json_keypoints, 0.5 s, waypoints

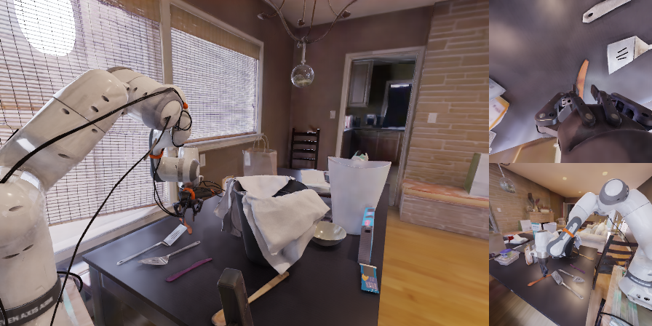R 558 295 43, 2 8 -100, -96 27 0, 42. Camera 14 -598 537, 70 69 -21, 70 -71 2
{"arm": {"points": [555.8, 285.5, 162.3, 587.9, 287.0, 42.6, 527.8, 303.6, 42.9]}}

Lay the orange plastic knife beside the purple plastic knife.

{"arm": {"points": [557.6, 287.4, 132.2, 590.2, 288.3, 12.5, 529.6, 306.1, 12.8]}}
